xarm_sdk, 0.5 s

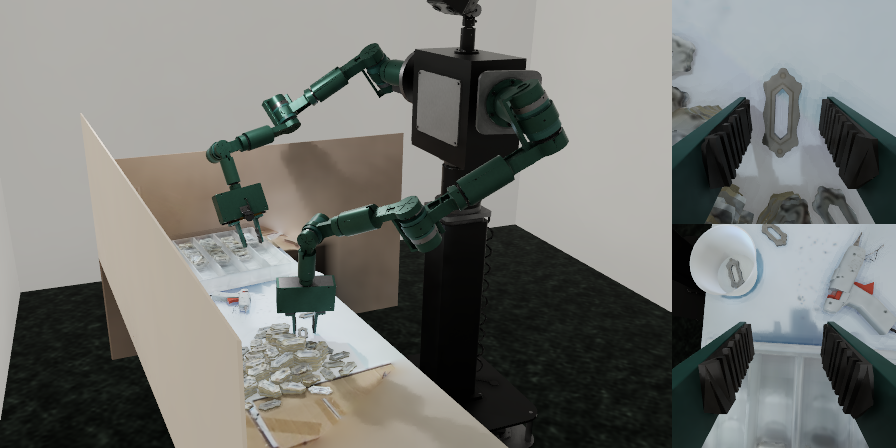R 516 -241 149, -18 42 -89, 98 18 -11, 45. L 463 111 21, -4 -28 -96, -98 21 -2, 46. Camera 944 1679 916, -32 -88 -34, -94 34 0
right.set_servo_cartesian([515.5, -241.2, 148.7, -173.2, -26.0, 97.6])
right.set_gripper_position(483)
left.set_servo_cartesian([463.0, 110.9, 21.0, -178.9, -16.5, -102.5])
left.set_gripper_position(490)

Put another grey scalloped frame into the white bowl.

right.set_servo_cartesian([515.5, -241.4, 148.6, -173.1, -25.9, 97.6])
right.set_gripper_position(488)
left.set_servo_cartesian([464.2, 112.7, 15.9, -179.3, -17.4, -102.5])
left.set_gripper_position(482)
